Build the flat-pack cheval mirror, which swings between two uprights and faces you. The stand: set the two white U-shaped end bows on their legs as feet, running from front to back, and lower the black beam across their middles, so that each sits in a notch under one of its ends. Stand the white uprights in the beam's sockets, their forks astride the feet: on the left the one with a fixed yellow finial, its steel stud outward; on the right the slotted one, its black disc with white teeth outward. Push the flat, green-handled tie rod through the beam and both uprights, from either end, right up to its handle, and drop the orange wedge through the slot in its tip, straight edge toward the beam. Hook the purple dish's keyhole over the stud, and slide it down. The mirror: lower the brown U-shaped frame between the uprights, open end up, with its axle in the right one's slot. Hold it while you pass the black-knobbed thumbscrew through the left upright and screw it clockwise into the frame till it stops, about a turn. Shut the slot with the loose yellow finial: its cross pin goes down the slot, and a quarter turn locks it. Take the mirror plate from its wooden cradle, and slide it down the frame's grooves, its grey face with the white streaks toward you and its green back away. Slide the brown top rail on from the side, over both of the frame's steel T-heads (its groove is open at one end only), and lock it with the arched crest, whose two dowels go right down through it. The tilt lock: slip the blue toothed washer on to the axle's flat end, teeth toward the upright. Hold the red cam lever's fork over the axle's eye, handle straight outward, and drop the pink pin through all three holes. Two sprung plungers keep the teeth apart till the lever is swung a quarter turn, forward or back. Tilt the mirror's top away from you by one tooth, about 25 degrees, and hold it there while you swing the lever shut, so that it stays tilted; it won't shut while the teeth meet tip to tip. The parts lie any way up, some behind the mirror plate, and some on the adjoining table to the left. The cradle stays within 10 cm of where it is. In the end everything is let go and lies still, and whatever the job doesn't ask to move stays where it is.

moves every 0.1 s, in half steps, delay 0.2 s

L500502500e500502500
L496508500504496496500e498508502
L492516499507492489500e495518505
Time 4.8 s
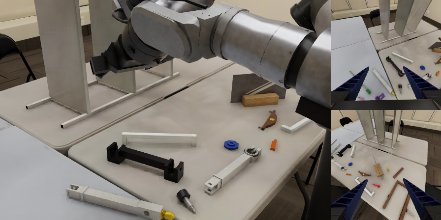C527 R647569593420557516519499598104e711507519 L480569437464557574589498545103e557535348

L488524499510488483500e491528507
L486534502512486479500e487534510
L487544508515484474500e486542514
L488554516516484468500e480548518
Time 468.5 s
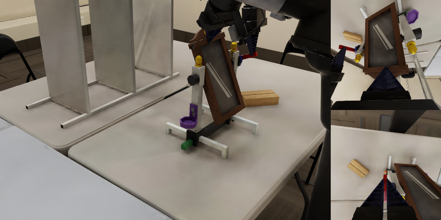C527 R575594539513598483444493418009e632507562 L535578520485587547411509455000e512509429

R495500495505514495492
R496502496504510498492e486478487
Re493480491
hold
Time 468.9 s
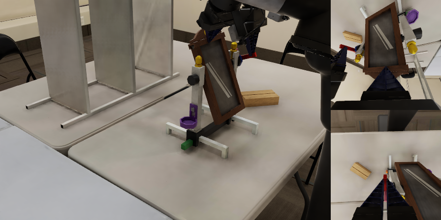C527 R574594538515598485435498424009e629507560 L535578520485587547411509455000e512509429

hold
hold
R500500500500500500514
R500500500500500500513
R498500500500500500509
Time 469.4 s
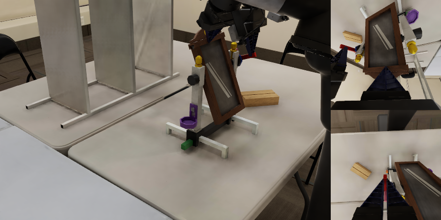C527 R574594538515598486434499425009e628504559 L535578520485587547411509455000e512509429

hold
hold
hold
R498476502 L503478490
R495452507 L507458477
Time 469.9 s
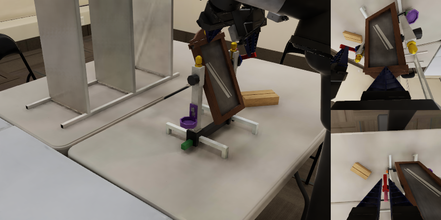C527 R574594538515598486434499425020e628504559 L535578520485587547411509455000e512509429

R491440509500500502511 L506440481502500502517
R493440509500500502511 L506440485502500502517
R493440507500500502516 L505438489502500502529
R493438505500502500511 L505440489500502500519
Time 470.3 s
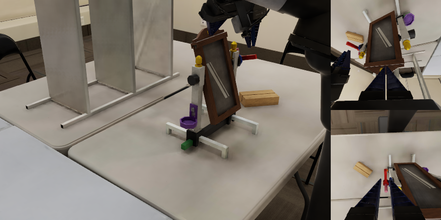C527 R573585539515598485435499424027e629501558 L536570516485587547412510454010e513505426

R493438505500502500516 L503438490502500500527
R493440505500500502512 L501438490502500502519
R494466503500500502506 L500462496502500502509
R496490502 L498484500
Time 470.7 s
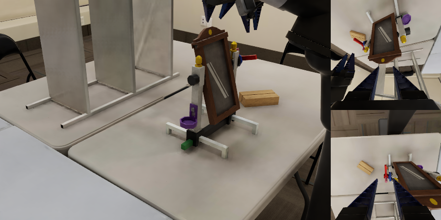C527 R572573540516598485434499425048e629497556 L537558513486587546411510455047e514500423

hold
hold
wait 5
L504528504500500500484
L507554509500500500484
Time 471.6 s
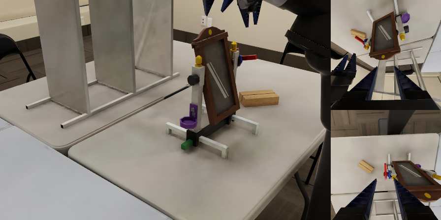C527 R572570540515598485434499425051e629496556 L537555513485587547411510455051e515499422

L509572507498502500475
L509570507498502500483
L511570505498500498479
L509562505498500498486
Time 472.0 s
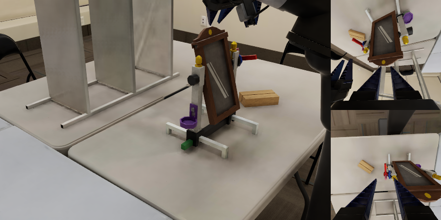C527 R572570540515598485434499425051e629496556 L538564515484586548411509455024e514502424

L506544501498502498494e500508514
L500528504498502500495e501502508
L493518509
L491514511
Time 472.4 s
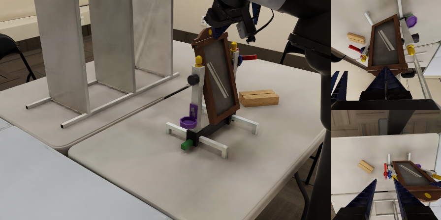C527 R572570540515598485434499425051e629496556 L540575516485587548411510455002e513506428

L487510510
L489506509
L491506509
L491508507
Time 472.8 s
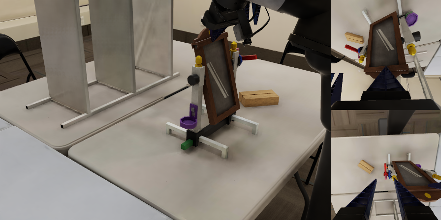C527 R572570540515598485434499425051e629496556 L538576518485587547411509455000e513507429

L491508507
L491506507
L493506507
L493506507
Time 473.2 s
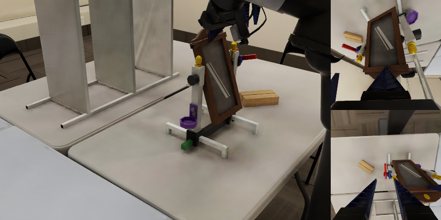C527 R572570540515598485434499425051e629496556 L536577519485587547411509455000e513507429

L493508507
L493508507
L493506505
L494504503
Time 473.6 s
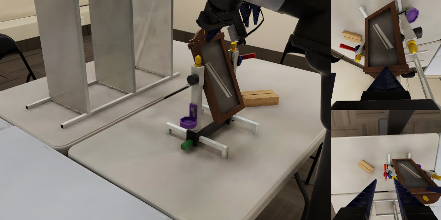C527 R572570540515598485434499425051e629496556 L535577521485587548411509455000e512508430

L496504500
L498504500
L498504500
L498504500
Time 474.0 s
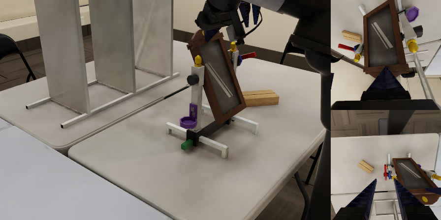C527 R572570540515598485434499425051e629496556 L534578521485587548411509455000e512508430

L498504500
L500504500
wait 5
L502500498
L504500498
L504498496
L504498498
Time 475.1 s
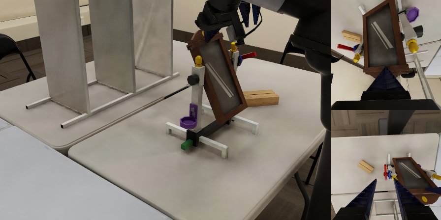C527 R572570540515598485434499425051e629496556 L534578521485587547411509455000e512508430

L504496498
L504496498
L504494498
L502494498
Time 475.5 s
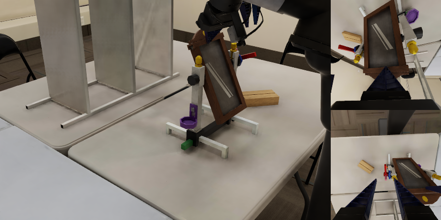C527 R572570540515598485434499425051e629496556 L535578520485587547411509455000e512508430

L502494498
L504494498
L504492500
L504494500
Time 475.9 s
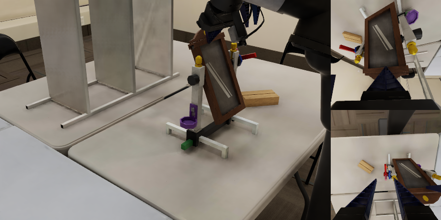C527 R572570540515598485434499425051e629496556 L535578520485587547411509455000e512508430

L504494498
L504494498
L502494500
L500496500
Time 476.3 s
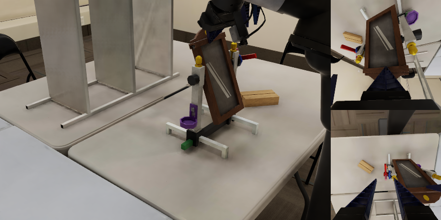C527 R572570540515598485434499425051e629496556 L536578519485587547411509455000e512508429

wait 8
L502500500
hold
L502498500
hold
L502500498
hold
L502500498
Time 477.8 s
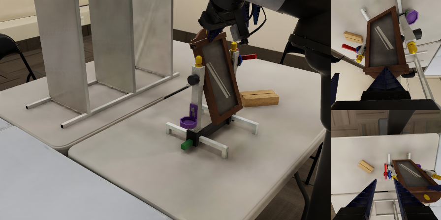C527 R572570540515598485434499425051e629496556 L536577519485587547411509455000e513507429

hold
L500498500
hold
L502498498
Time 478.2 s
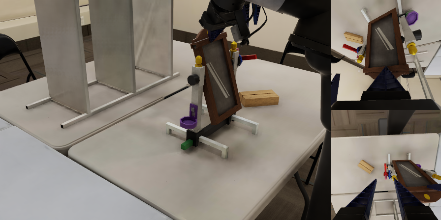C527 R572570540515598485434499425051e629496556 L537577519485587547411509455000e513507429

L505498495
L507496493
L505496493
L502498498
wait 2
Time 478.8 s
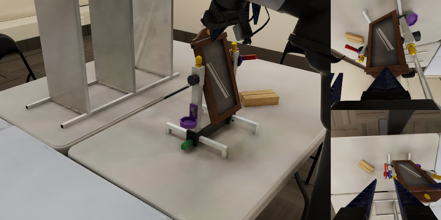C527 R572570540515598485434499425051e629496556 L538576518485587547411509455000e513507429

hold
L496502502
L495504505
L493506507
L495508505
L495506505
L493506505
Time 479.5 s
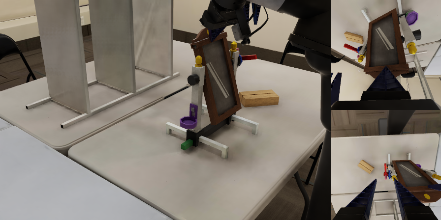C527 R572570540515598485434499425051e629496556 L537576519485587547411509455000e513507429

L493506505
L494506503
L495506505
L493506507
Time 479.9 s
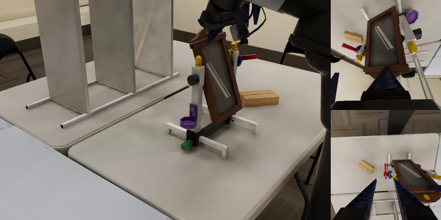C527 R572570540515598485434499425051e629496556 L536577520485587547411509455000e513507429

L491506507
L494506503
L494506503
L493506505
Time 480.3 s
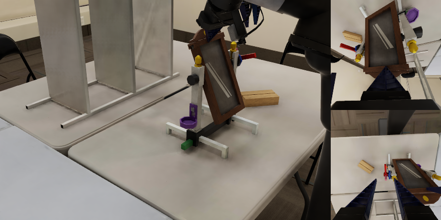C527 R572570540515598485434499425051e629496556 L535577521485587548411509455000e513508430

L491508505
L493508505
L493508505
L493508505
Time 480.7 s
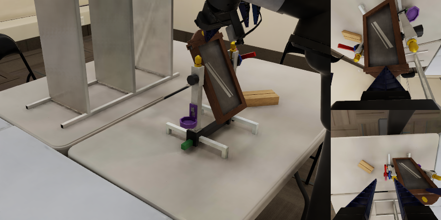C527 R572570540515598485434499425051e629496556 L534578522485587548411509455000e512508430

L494506503
L498504500
hold
L498504500
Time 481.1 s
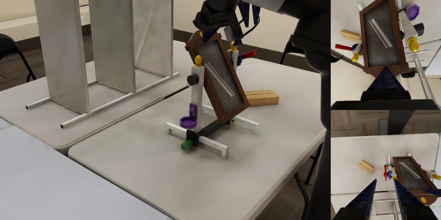C527 R572570540515598485434499425051e629496556 L533578522485587548411509455000e512509430

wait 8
L502498498
L504498498
L505496495
L505496495
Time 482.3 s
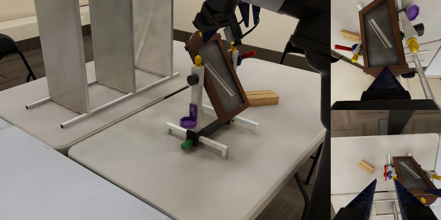C527 R572570540515598485434499425051e629496556 L533579522485587547411509455000e512509430

L506494497
L506492497
L506492497
L505492495
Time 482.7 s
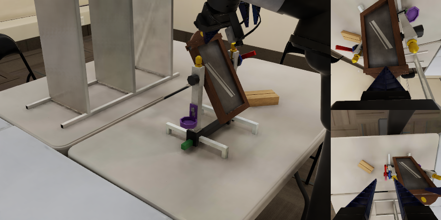C527 R572570540515598485434499425051e629496556 L534579522485587547411509455000e512509430

L504494498
L504494498
L504494498
L504494498
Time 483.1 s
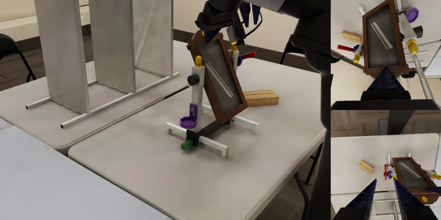C527 R572570540515598485434499425051e629496556 L534578521485587547411509455000e512508430

L504494498
L504494498
L504496500
L504496498
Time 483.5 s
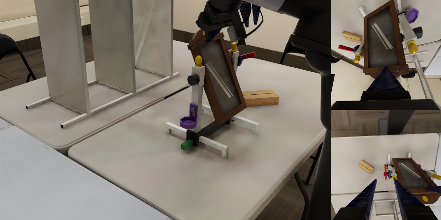C527 R572570540515598485434499425051e629496556 L535578520485587547411509455000e512508430

L504494498
L504494498
L504494500
L504494498
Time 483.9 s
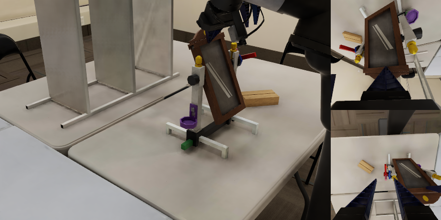C527 R572570540515598485434499425051e629496556 L535578520485587547411509455000e512508430

L504494498
L504496498
L504496498
L504494498
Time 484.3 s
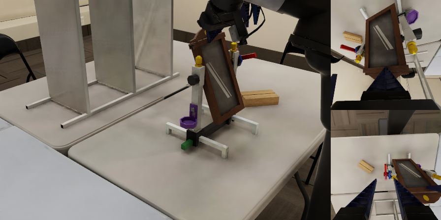C527 R572570540515598485434499425051e629496556 L536578520485587547411509455000e513508430

L504494498
L504494498
L504494498
L506492497
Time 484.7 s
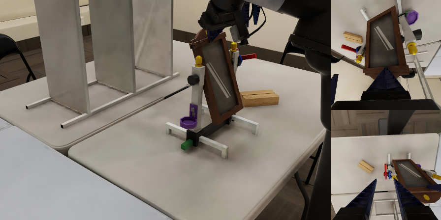C527 R572570540515598485434499425051e629496556 L536578519485587547411509455000e513508429

L505494495
L505494495
L504494498
L502494500
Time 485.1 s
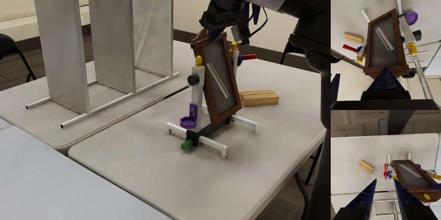C527 R572570540515598485434499425051e629496556 L537577519485587547411509455000e513507429

L502496500
L502496500
L502496500
L502496500
L502496500
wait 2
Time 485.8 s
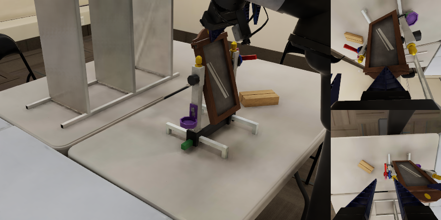C527 R572570540515598485434499425051e629496556 L537577518485587547411509455000e513507429

hold
R500510496498494500487 L498500502
R499522492496490502487 L496502502
R497528490495488505493 L494502503
R499518494496492502500 L496502502
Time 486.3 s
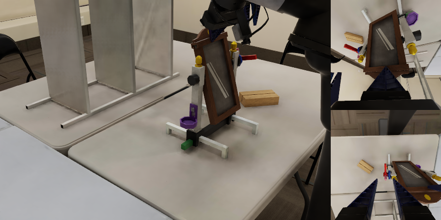C527 R572571540515598485435498424046e629496556 L537576518485587547411509455000e513507429

R500518496498494502487 L496504502
R497522492496490502487 L494504503
R499522492496490502493 L494506503
R497520492496492502500 L496506502
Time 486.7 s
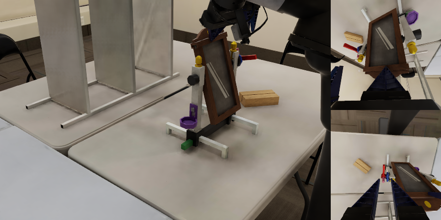C527 R571576538514598483441494419030e630498557 L537576519485587548411509455000e513507429

R497518492496492502487e499520508 L496504502
R497518494496492502487e499520508 L496504502
R501516492496492500493 L496506502
R499514494498494502500 L498506502
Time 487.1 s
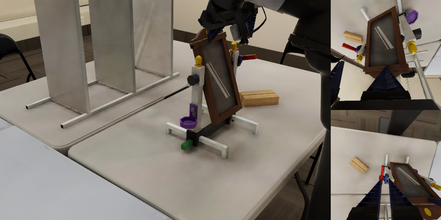C527 R571580537513597481446491416018e630501559 L536577519485587547411509455000e513507429

R497512494498494502500 L498504502
R499512494498494500500 L496504502
R498510496 L496504502
R498508496498496502486 L498504500
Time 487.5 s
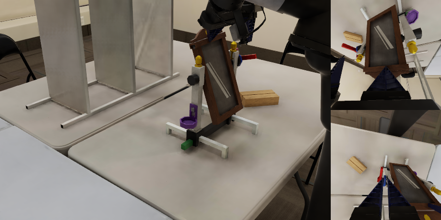C527 R571582536513597480450489414014e630503559 L536577520485587547411509455000e513507429

R498508498498496502486 L498504500
R498508498 L498504502
R498508496498496502500 L498504502
R498508496 L498504500
